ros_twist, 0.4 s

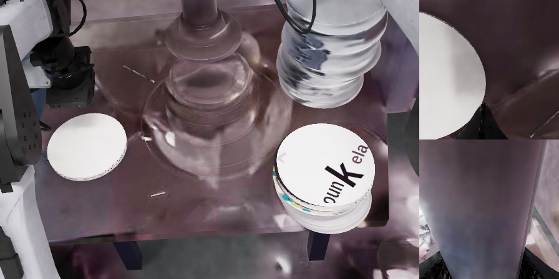R 446 89 326, 1 98 -21, 100 -2 -5, 47. L 441 305 57, 21 3 -98, 97 10 21, 0. Camera -118 1 705, 59 10 -80, 6 -99 -8

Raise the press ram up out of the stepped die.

right_twist: {linear: {x: -0.001, y: 0.000, z: 0.062}, angular: {x: -0.02, y: -0.01, z: 0.01}}
right_gripper: {position: 0.001}
left_twist: {linear: {x: 0.000, y: 0.000, z: 0.000}, angular: {x: 0.00, y: 0.00, z: 0.00}}
left_gripper: {position: 0.000}
